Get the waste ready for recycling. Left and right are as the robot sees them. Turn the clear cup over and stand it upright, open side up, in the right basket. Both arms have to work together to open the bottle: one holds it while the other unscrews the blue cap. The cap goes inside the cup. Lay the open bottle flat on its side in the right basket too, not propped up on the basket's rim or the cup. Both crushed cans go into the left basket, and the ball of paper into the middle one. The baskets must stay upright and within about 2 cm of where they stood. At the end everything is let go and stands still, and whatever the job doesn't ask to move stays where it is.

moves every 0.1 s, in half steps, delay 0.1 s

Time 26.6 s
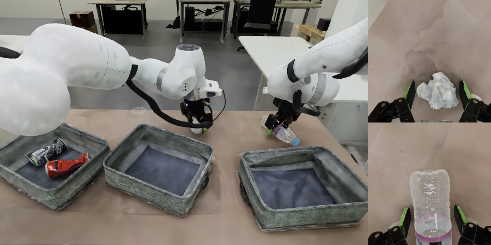C536 R595637419493599515590500544070e594515307 L517638423514598514572500430069e433545326

R501500497500500500460 L499502498500500500460
R500500500500500500460 L498500501502500499460
R499500498500500500460 L500500500502500499460
R499500498500500500460 L499500498500500500460
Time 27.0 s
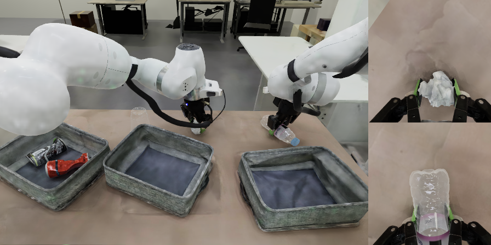C536 R595637419492599515590500544044e594515306 L517638423514598514572500430050e433545326

R499500498500500500460 L499500498500500500460
R499500498500500500460
R499500498
R502500499
hold
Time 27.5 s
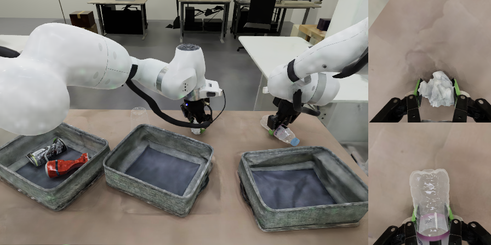C536 R595637419492599515590500544044e594515306 L517638423514598514572500430050e433544325

hold
hold
hold
hold
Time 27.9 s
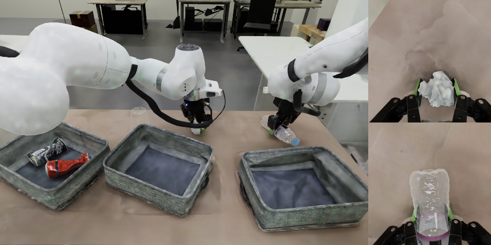C536 R595637419492599515590500544044e594514306 L517638423514598515572500430050e433544325

R500470500497518507490 L499474498
R498442501492538514490 L498450497
R489402497484560524490 L485414474
R480390493480576528490 L473398455
R456400484476578526490 L461396435
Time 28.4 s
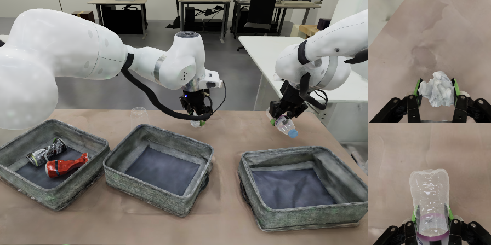C536 R594623418485598512599514509044e596512301 L515625421514598515572501430050e430537321

R437416477473578525490 L456402426
R412438469469578523490 L447432408
R401448463468578524490 L441452398
R386458456464578521490 L433478388
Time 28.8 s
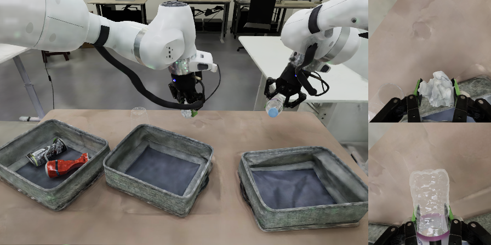C536 R579606413471596504581527448044e597509295 L505607404514598515572501430050e420520306

R380462455463576520490 L433490388
R380464455461574516490 L432506387
R385464455459572517490 L435512390
R412472466466554513490 L444546405
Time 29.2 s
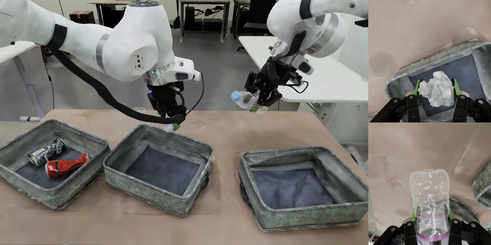C536 R554598403459591498534513407044e596507290 L491605381513598515572501430050e410508285

R437480477476538510490 L453578421
R472490491489520504490 L478602455
R489494497 L493602481
L502574499
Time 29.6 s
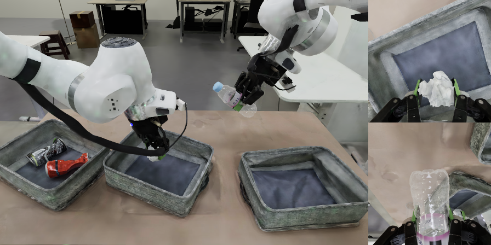C536 R543594399453588495510500401044e596507288 L482621367514598515572500430050e406505276

L501556502
L501536502
L500536500
L504524502
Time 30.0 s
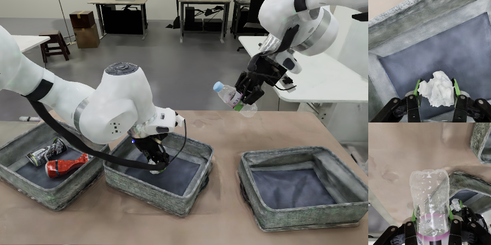C536 R543594399453588495510500401044e596507287 L482633366514598515571500430050e408507282

L502506503
L502492503500500500522
L500496500498500501522
L501500502498500501522
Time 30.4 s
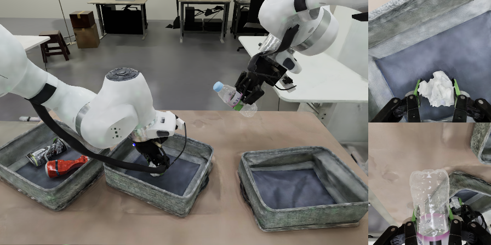C536 R543594399453588495510500401044e596507287 L482635366514598515571500430053e409507283

L501500502500500500516
L502498503500500500506
hold
hold
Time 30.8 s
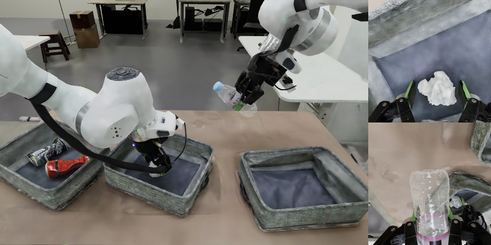C536 R543594399453588495510500401044e596507288 L482635366514598515571500430072e409507283

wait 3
L504474502
L505448504
L520408514502514487500
L534388522504528475500
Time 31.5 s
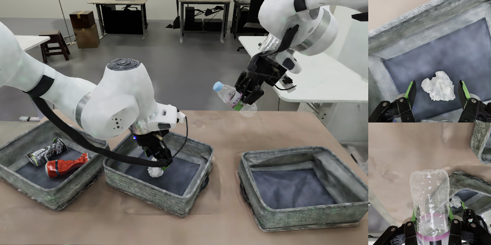C536 R543594399453588495510500401044e596507288 L483627368515598515570500429072e408506281

L546384533505536465500
L551386539507538465500
L564392545511536463486
L566396549511534463486
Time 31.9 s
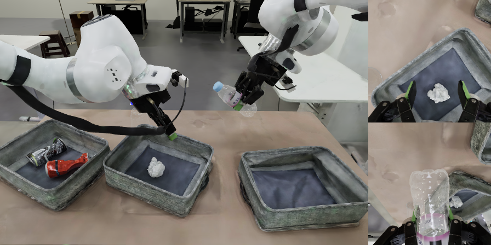C536 R543594399453588495510500401044e596507288 L493602376541590514549491413071e404505276

L573404556513532464489
L577408563516532465500
L579414562517528466500
L575418560517526466500
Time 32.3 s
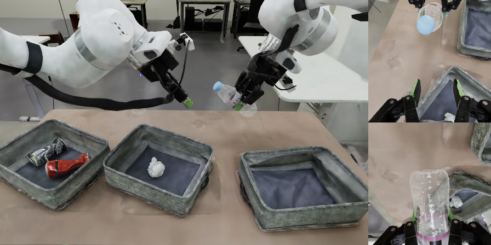C536 R543594399453588495510500401044e596507288 L508582388565575511525493403058e407506282

L558436547514520473500
L541456534509514480500
L517482513507506491500
L507492503
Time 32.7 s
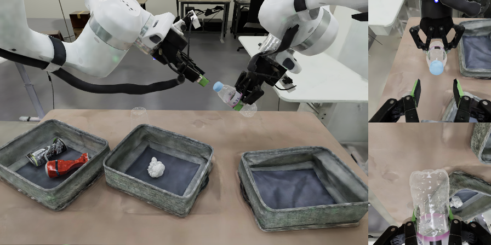C536 R543594399453588495510500401044e596507288 L519570397577563509512499401058e410509290

hold
hold
hold
hold
hold
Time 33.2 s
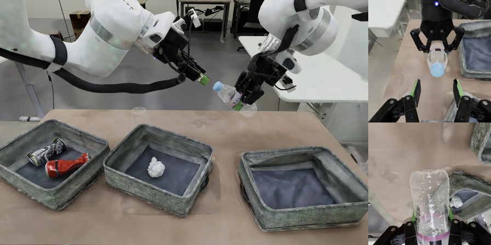C536 R543594399453588495510500401044e596507288 L519570397578562509512500401058e411509290

hold
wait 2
L517510501498502501494
L533522504498502501494
L542530508498500501495
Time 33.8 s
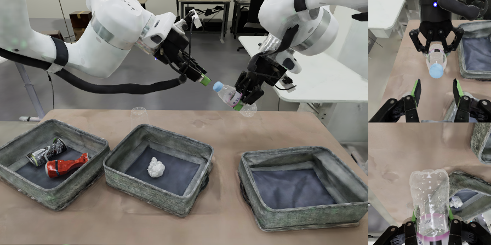C536 R543594399453588495510500401044e596507288 L521571397578562508511499401054e411510291

L537528508
L530518503
L526516505
L515510505500500500460
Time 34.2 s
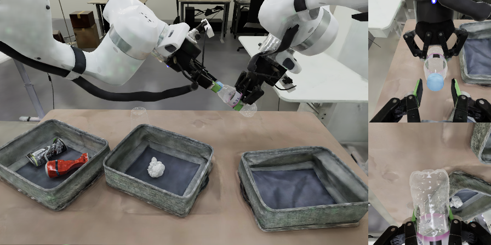C536 R543594399453588495510500401044e596507288 L528577397578563508511499401051e415512295

L507504503500500500460
L498496501500500500460
L498498501500500500461
L500500500500502500470
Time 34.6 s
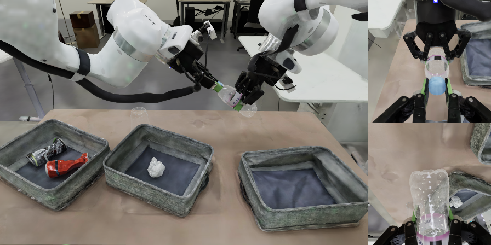C536 R543594399453588495511500401044e596507288 L529577398578562508511499401030e416513296

L500500500500502500471
L500500500467474496471
L502500499433448493490
L502500499424440494490
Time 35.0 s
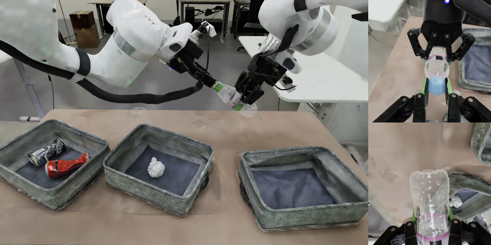C536 R543594399453588495510500401044e596507288 L529577398578562508525482405029e416513296

L502500499426442493490
L502500499426442493490
L502500499424442494490
L501498497424442494490
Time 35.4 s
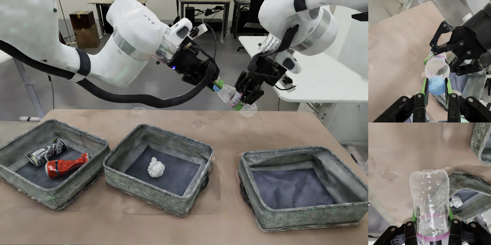C536 R543594399453588495510500401044e596507288 L529577398578562509557435449029e416513296

L499496498426444493490
L496494498426442493490
L495492496425442491490
L492492495446458495490
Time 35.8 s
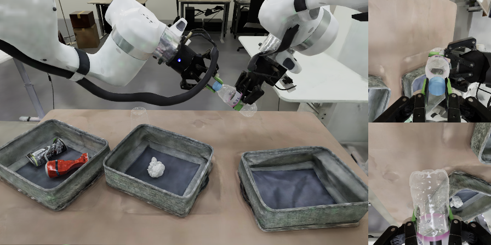C536 R543594399453588496510500401044e596507288 L529577398578562508560422520029e416513296

L488490496466474497490
L491490496483488499490
L496496498
hold
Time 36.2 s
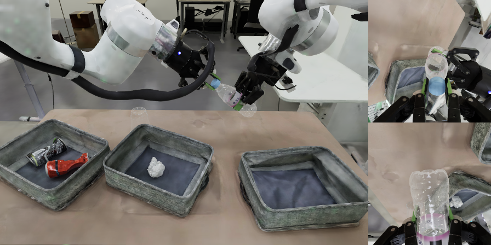C536 R543594399453588495510500401044e596507288 L527575398578562508552428546029e415512294

hold
hold
hold
L480486498
R500500500 L460470496
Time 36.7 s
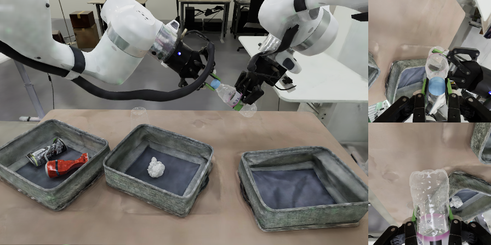C536 R543594399453588495510500401044e596507287 L527575398578562508552428546029e415511294

R519504482513478499490 L425468503508504509490
R539508460524454497490 L403478513516506519490
R560512436534438498490 L388492527524508528490
R566512431540426497490 L382496533528512532490
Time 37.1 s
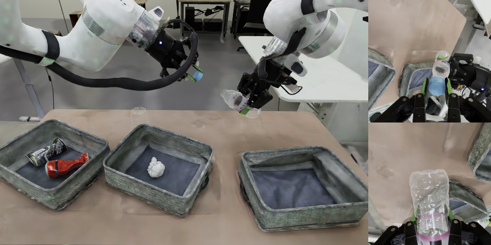C536 R548596394455589495534512407044e598506283 L511569400572568512560429538029e409509289

R568516427540422497490 L377498536529514536490
R567516430537422496490 L377498536526514536490
R568514431537422496490 L377498536524514537490
R568514431537422496490 L377496536523516538490
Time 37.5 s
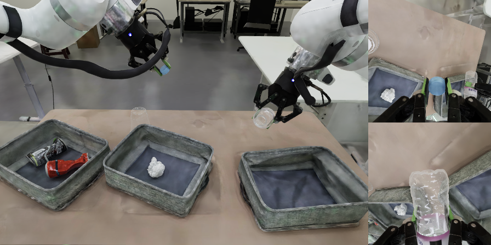C536 R563599379460592496580533449044e607504268 L485568409555581521580442516029e404507285

R568514427535422496490 L377496536521516539490
R569516429534422494490 L379494535519518540490
R567522430532422495490 L379496535517518541490
R564528432532420495490 L377496536516518539490
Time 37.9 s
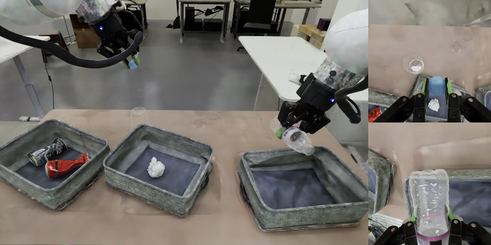C536 R577602364466594498593534513044e616507252 L458568417533590529594466497029e401506284

R556548441526436496490 L382496536514518538490
R547564451519452496490 L388496534511516538490
R530594468511476498490 L418496526507512528490
R518608483 L444498519504508519490
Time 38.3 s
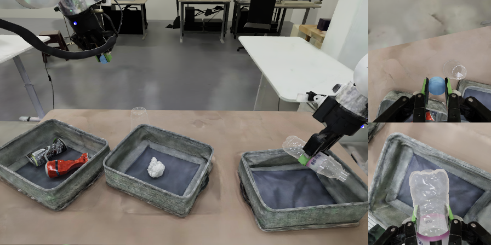C536 R588613352469595499579526556044e623511241 L434567424512593535598494482029e399506285

R507594496 L475500508501504509490
R503566501 L492498502
R497540507
R498540501
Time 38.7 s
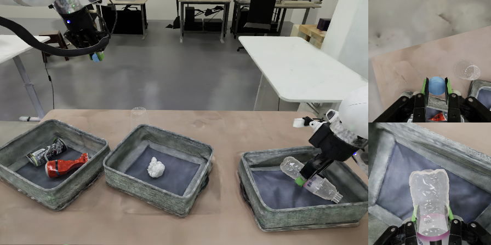C536 R590630351469595500578525557044e622509248 L429566426508593536598500480029e399506286

R498526501
R497508502
R499494503500500500522
R498496501498500501522
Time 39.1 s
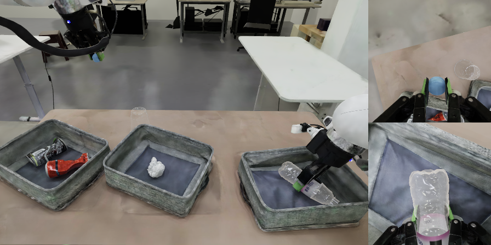C536 R590634351469595500578525557044e621508252 L429567426508593536598500480029e399506286

R500498500498500501522
R498500501500500500515
R498502501500500500507
hold
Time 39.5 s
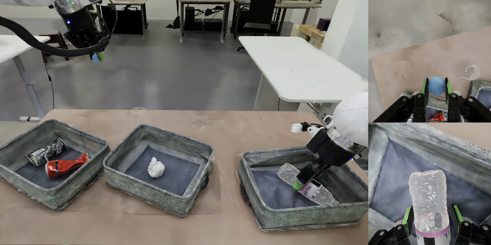C536 R590634351469595499578526557066e621508251 L429567426508593536598500480029e399506286

hold
hold
R500472500
R500442500
R500392500505498501500
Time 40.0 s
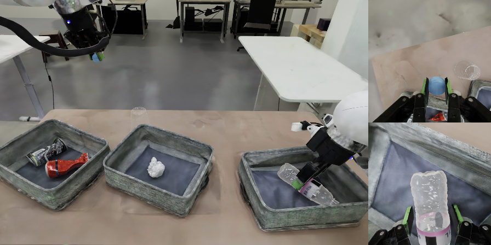C536 R590631351469595499578526557066e622509249 L429567426508593536598500480029e399506286

R501368497511498503500
R460384515513498502521
R419412532514498501521
R378460557513498502518
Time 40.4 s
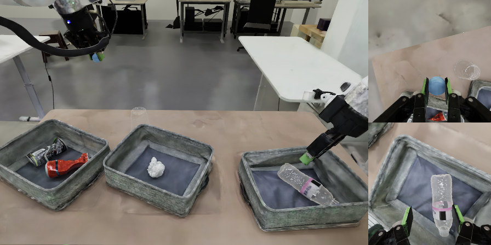C536 R585606353467594507577523560073e625514235 L429567426508593536598500480029e399506286

R374482561511500503509
R376498562510500501500
R373494564513500502500
R372492562513498502500
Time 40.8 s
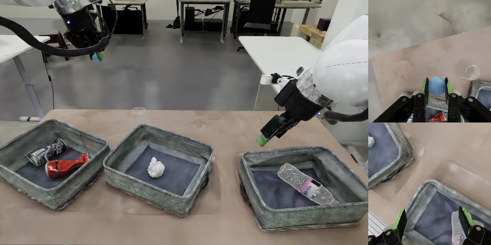C536 R558602366465593515576518563087e620509249 L429567426508593536598500480029e399506286

R376494562511498503500
R374492561511500503500
R372492562513500502500
R372494562513500502500
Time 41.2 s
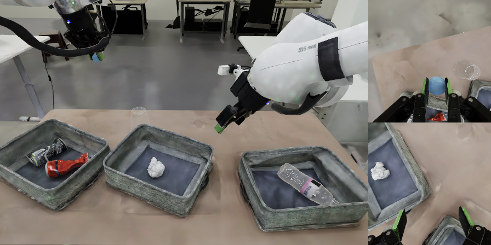C536 R531601378464590523575513565087e608504266 L429567426508593536598500480029e399506286

R373494564511500503500
R374492566511498503500
R375490563513498502500
R372492562512500500500
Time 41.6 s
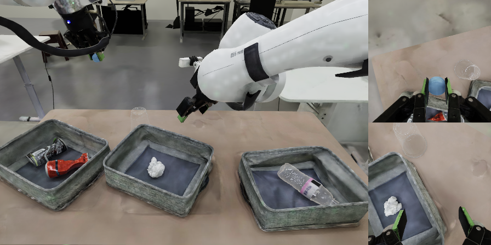C536 R504600391462587531574508567087e591506280 L429567426508593536598500480029e399506286

R373494564512500500500
R376492565512500500500
R382490563513500502500
R409492547509500499500
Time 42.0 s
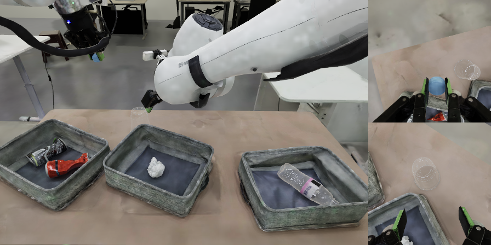C536 R478599404461584538573503568087e575513293 L429567426508593536598500480029e399506286

R436494533506500499500
R476494519
R494494506
R504500500
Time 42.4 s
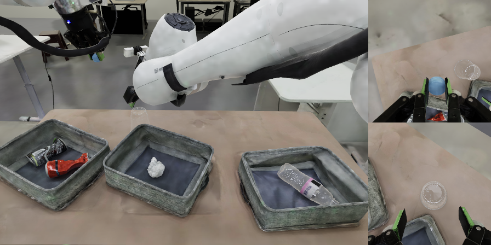C536 R466598409461582541573500569087e566519298 L429567426508593536598500480029e399506286

hold
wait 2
R503496501
hold
hold
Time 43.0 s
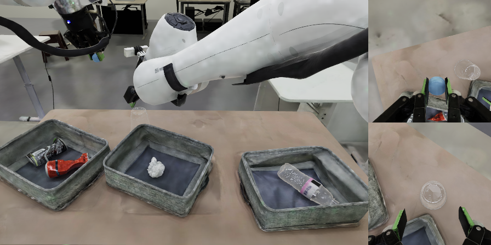C536 R466598409461582541573500568087e566519299 L429567426508593536598500480029e399506286

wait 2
R496526505
R490550511
R480578521
R474586527
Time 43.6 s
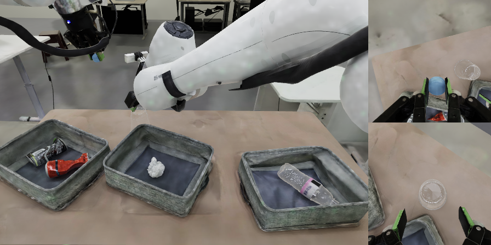C536 R466605410462583541573500568087e564521301 L429567426508593536598500480029e399506286

R472570528
R472550528
R475534524
R480532521
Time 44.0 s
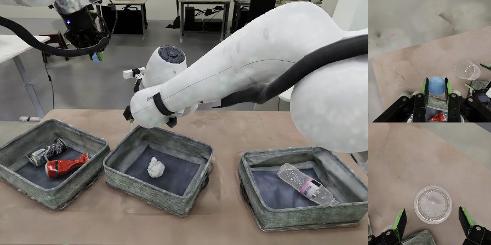C536 R461619415462582542573500568087e558529307 L429567426508593536598500480029e399506286

R487520513501500502460
R493504504501500502460
R497496499500500500460
R499498498498500501460
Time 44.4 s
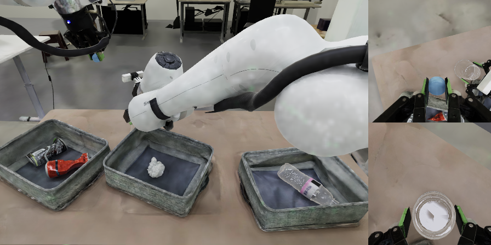C536 R459622418461582542573500568071e555533309 L429567426508593536598500480029e399506286

R500500500500500500460
R500500500500500500460
R500500500500500500460
R500472500
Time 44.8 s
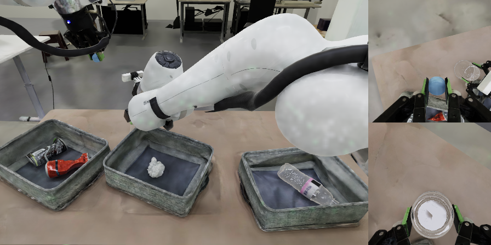C536 R459622417461582542573500568067e556532309 L429567426508593536598500480029e399506286

R500442500
R503396501
R507374500
R523394503493512516490
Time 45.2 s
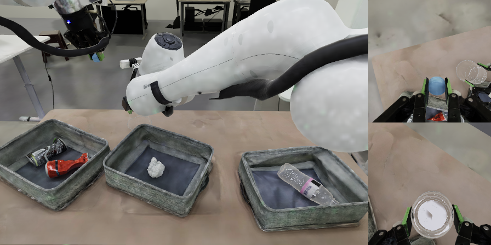C536 R459607418461582542573500568067e559527306 L429567426508593536598500480029e399506286

R535426505486524532490
R548462506476534549490
R547468505469540561490
R553468503463538564490
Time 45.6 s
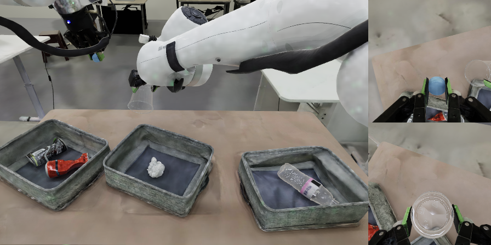C536 R467591419448575541582530548067e568520303 L429567426508593536598500480029e399506286

R559472505462536562490
R559470505458532562490 L530496499500518493490
R559470505455530562490 L559490497501538486490
R559470505450526560490 L591482497504556475490
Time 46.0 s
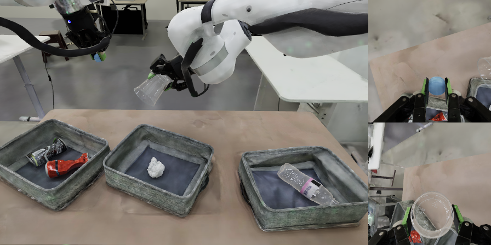C536 R479585421428559537566575509067e579515302 L433566425513593535596497471029e399507286

R560470506449522558490 L603480497509564472490
R559470505446518558490 L612478496514566468490
R560468506443516557490 L609478496517564466490
R560468506439510555490 L610476497522562466490
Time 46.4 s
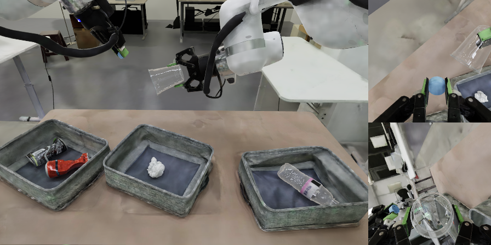C536 R492579422413538531527590465067e588513301 L455562423546584528570485430029e401507288

R560468506438508553490 L608476498526562466490
R561470508437502551490 L610476497531558463490
R561470508436500550490 L607476497534554459490
R552476509446496542490 L584480501529540466490
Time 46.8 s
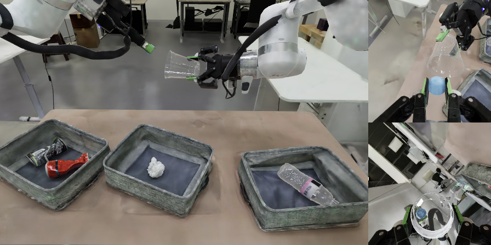C536 R505572423404515523492566425067e594513303 L478557422575564515528489405029e404510294

R540478509458494532490 L566484501522528475490
R514488503479496515490 L532488502513514487490
R501494506496500505490 L508494502504504495490
R495498503 L496498505
